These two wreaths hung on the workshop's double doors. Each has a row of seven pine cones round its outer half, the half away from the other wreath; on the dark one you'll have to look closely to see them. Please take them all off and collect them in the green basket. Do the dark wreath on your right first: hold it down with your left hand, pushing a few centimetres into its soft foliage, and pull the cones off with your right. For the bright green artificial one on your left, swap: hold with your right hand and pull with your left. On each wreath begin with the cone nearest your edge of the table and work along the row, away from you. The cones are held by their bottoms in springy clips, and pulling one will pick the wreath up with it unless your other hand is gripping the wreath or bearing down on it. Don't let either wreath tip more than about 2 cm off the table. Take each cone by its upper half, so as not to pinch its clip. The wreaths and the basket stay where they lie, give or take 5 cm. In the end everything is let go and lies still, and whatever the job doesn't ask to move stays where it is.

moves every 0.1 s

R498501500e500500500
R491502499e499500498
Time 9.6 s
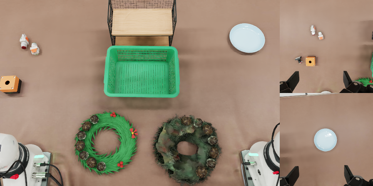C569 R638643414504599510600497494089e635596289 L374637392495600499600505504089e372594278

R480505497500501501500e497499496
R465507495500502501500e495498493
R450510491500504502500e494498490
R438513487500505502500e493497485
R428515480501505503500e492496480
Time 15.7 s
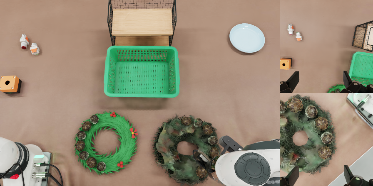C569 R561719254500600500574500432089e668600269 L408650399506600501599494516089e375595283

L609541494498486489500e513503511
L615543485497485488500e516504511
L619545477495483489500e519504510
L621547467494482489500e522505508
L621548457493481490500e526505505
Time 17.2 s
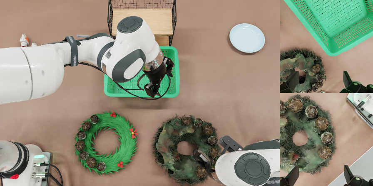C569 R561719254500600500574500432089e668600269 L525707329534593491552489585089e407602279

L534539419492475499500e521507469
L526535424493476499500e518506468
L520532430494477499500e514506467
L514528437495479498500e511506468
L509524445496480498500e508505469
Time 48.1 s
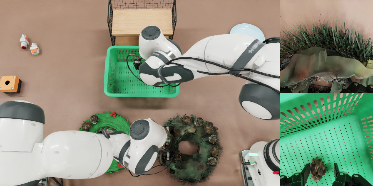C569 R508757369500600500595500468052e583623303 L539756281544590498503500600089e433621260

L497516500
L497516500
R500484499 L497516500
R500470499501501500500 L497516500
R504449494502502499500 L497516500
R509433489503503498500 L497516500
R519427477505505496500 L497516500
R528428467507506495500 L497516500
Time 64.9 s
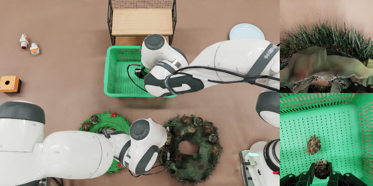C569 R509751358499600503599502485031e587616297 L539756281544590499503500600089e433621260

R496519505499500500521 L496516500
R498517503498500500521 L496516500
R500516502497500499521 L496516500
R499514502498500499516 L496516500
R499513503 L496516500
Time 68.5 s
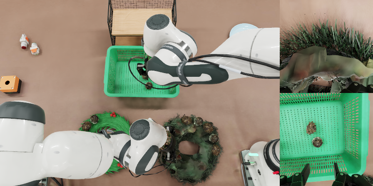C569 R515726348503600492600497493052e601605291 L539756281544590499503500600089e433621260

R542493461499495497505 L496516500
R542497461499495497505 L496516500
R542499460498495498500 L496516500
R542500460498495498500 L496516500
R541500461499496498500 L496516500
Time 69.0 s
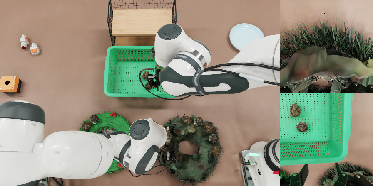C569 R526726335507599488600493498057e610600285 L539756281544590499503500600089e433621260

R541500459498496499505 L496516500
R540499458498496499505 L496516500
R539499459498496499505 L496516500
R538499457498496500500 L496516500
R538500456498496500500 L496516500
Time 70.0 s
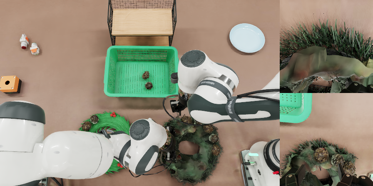C569 R550728310515597482599487511068e628594274 L539756281544590499503500600089e433621260

R535499454496497502500 L496516500
R534499455496497502500 L496516500
R534500454496497502505 L496516500
R535500453496498502505 L495516500
R534500455496498502505 L496516500
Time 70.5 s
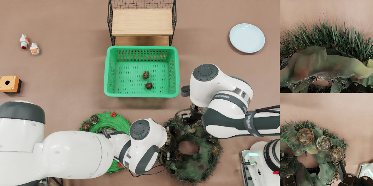C569 R562730296518596478598485516073e638594269 L539756281544590499503500600089e433621260

R534502455497498502500 L495516500
R534503454497498502500 L495516500
R533505456497498502500 L495516500
R530512459497498502500 L495516500
R526516464497499502500 L495516500
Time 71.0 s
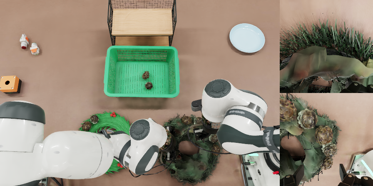C569 R573732283522594475596483521073e647594265 L539756281544590499503500600089e433621260

R521519470498500503500 L495516500
R516519476498500504500 L495516500
R510518483499500504500 L495516500
R505517488499501504500 L495516500
R501516491500501503500 L495516500
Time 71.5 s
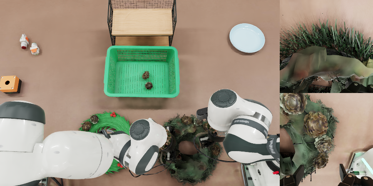C569 R578738277522594474596484523073e649595265 L539756281544590499503500600089e433621260

R500515493500501503500 L495516500
R500516493 L495516500
R500517493 L495516500
R500517493 L495516500
R500517494 L495516500
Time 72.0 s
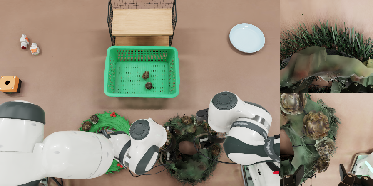C569 R578742277520595475596485523073e646594266 L539756281544590499503500600089e433621260

R500514494 L495516500
R500511494 L495516500
R500508494 L495516500
R500506494 L495516500
R501505495 L495516500
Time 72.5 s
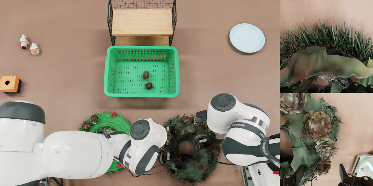C569 R578744277520594474596485523073e643594267 L539756281544590499503500600089e433621260

R501504496 L495516500
R501504497 L495516500
R501504497 L495516500
R501504497 L495516500
R501504497 L495516500
R501504497 L495516500
R501504497 L495516500
R501503498 L495516500
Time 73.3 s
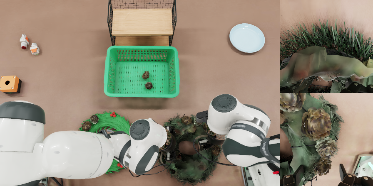C569 R578744276520595474597486522073e643594268 L539756281544590499503500600089e433621260

L495516500
L495516500
L495516500
L495516500
R500500500499500500460 L495516500
R500500500500500500460 L495516500
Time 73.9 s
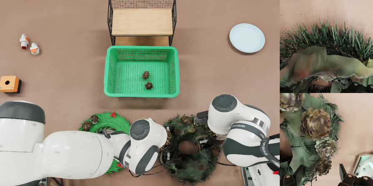C569 R578745276519594473597487522065e643594268 L539756281544590499503500600089e433621260

R500500500500500500460 L495516500
R500500500500500500460 L495516500
R500500500500500500460 L495516500
R500500500500500500461 L495516500
R500500500500500500461 L495516500
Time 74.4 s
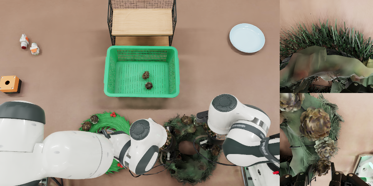C569 R578745276519594473597487522039e643594268 L539756281544590499503500600089e433621260

R500500500500500500461 L495516500
L495516500
L495516500
L495516500
L495516500
R501496500 L495516500
R501492500 L495516500
R502488500 L495516500
R502485500 L495516500
R502485500 L495516500
R501485500 L495516500
R500486501 L495516500
R501487501 L495516500
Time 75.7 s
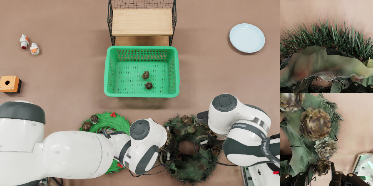C569 R578744275519594473597486522039e644594268 L539756281544590499503500600089e433621260

R501487501 L495516500
R501487501 L495516500
R501487501 L495516500
R501487501 L495516500
R501487501 L495516500
R501488501 L495516500
R501490502 L494516501
R501493504 L494516501
R500496505 L493516501
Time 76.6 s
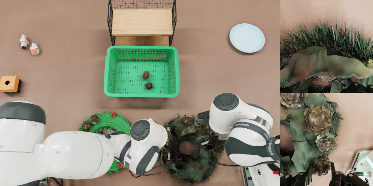C569 R579741274519594472596487523039e648595267 L540756280544590498503500600089e433622260

R500499506 L493516501
R501500506 L493516501
R501501506 L493516501
R501501506 L493516501
R501501506 L493516501
R501501506 L493516501
R501501506 L493516501
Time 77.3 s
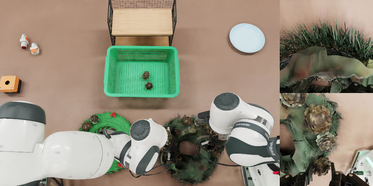C569 R578741274519594472597487523039e649595266 L540756280544590498503500600089e433622260

R501501506 L493516501
R501501506 L493516501
R500501504 L493516501
R500501503 L493516501
R500501502 L493516501
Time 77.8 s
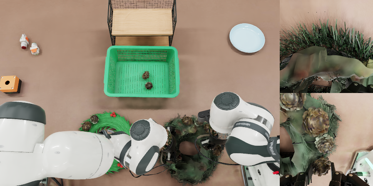C569 R579741275519594473597486522039e650595266 L540756280544590498503500600089e433622260

L493516501
L493516501
L493516501
R499487501 L493516501
R499472502 L493516501
R494454508 L493516501
R487440515 L493516501
R479445524501501502490 L493516501
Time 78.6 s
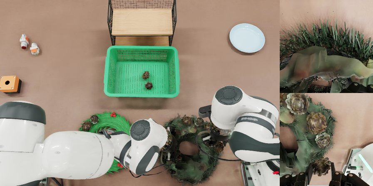C569 R577729278520595474597486522039e657597263 L540756280544590498503500600089e433622260

R475455529502502502490 L493516501
R475469530 L493516501
R474483532501501500490 L493516501
R471492534501501499490 L493516501
R470498535500501498490 L493516501
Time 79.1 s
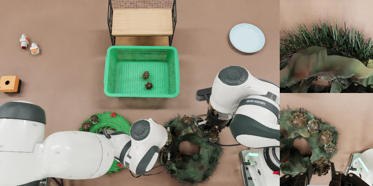C569 R569717290513597479598491518039e660598261 L540756280544590498503500600089e433622260

R466504537500500498490 L493516501
R462508539500500498490 L493516501
R461511539500500498490 L493516501
R459512539501499499490 L493516501
R457512539501499499490 L493516501
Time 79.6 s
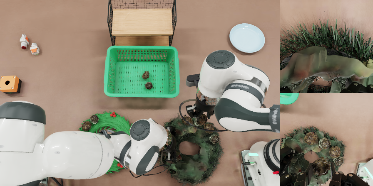C569 R559715303511598482599492513039e648595266 L540756280544590498503500600089e433622260

R457512537501498499490 L493516501
R456512536501498499490 L493516501
R455513536501498500490 L493516501
R455514535501499500490 L493516501
R454514535502499500490 L493516501
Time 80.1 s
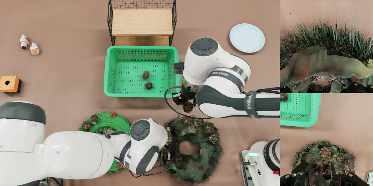C569 R546715316508599486599494510039e636594272 L540756280544590498503500600089e433622260

R453515535502499500490 L493516501
R453515533502499499490 L493516501
R452516532502499499490 L493516501
R450517532502499499490 L493516501
R451518531502500499490 L493516501
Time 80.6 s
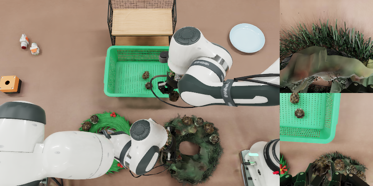C569 R532714327505599490600496508039e624595278 L540756280544590498503500600089e433622260

R450519531503500499490 L493516501
R449520531503501500490 L493516501
R449520530 L493516501
R449524530502501500490 L493516501
R449528530502501499490 L493516501
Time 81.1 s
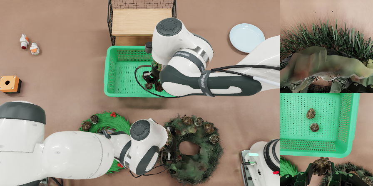C569 R518714338502600495600499506039e612599283 L540756280544590498503500600089e433622260

R450531528502501499490 L493516501
R452540525502501499490 L493516501
R454547524503500499490 L493516501
R457552522502500499490 L493516501
R461558519502500500490 L493516501
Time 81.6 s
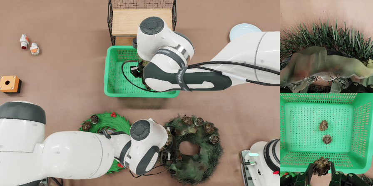C569 R506721347500600499600500503039e600605289 L540756280544590498503500600089e433622260

R464562516503500501490 L493516501
R467563514503500502490 L493516501
R473566509 L493516501
R478566504 L493516501
R481563501 L493516501
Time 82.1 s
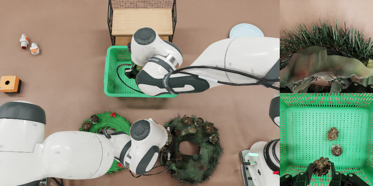C569 R499736352497600503600503503039e590612293 L540756280544590498503500600089e433622260

R484554499 L493516501
R485549497 L493516501
R487544496 L493516501
R488542494 L493516501
R489540493 L493516501
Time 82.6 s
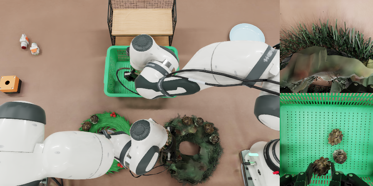C569 R498746354498600504600502503039e585617296 L540756280544590498503500600089e433622260

R489538493 L493516501
R489537493 L493516501
R490533493 L493516501
R492531491497500499514 L493516501
R495530489496500498513 L493516501
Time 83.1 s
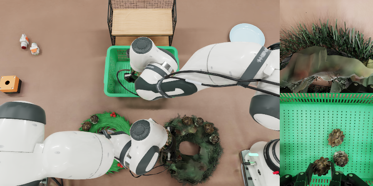C569 R498749354498600504600502503041e584619297 L540756280544590498503500600089e433622260

R496529488496500498513 L493516501
R496528488496500498509 L493516501
R496528488496500498500 L493516501
R495527488496500498500 L493516501
R495526488496500498500 L493516501
R495526489496499498500 L493516501
R495526489496499498500 L493516501
R495526489496499498500 L493516501
R495526489497499498500 L493516501
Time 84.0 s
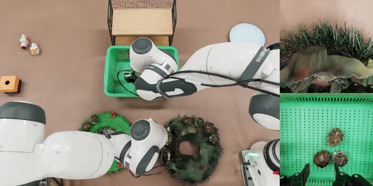C569 R498750353498600503600501502052e584619297 L540756280544590498503500600089e433622260

R495526489497499498500 L493516501
R495524491497500498500 L493516501
R495521493497500499500 L493516501
R495519494 L493516501
R496518494 L493516501
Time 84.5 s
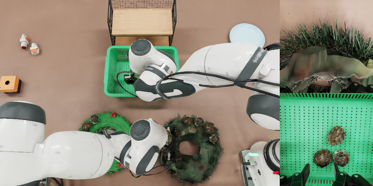C569 R498752353499600503600501503052e583620297 L540756280544590498503500600089e433622260

R496518493 L493516501
R496518493 L493516501
R496519492 L493516501
R496519492 L493516501
R496519492 L493516501
R497519493 L493516501
R497519493 L493516501
R496517494 L493516501
R496514495 L493516501
R496511495 L493516501
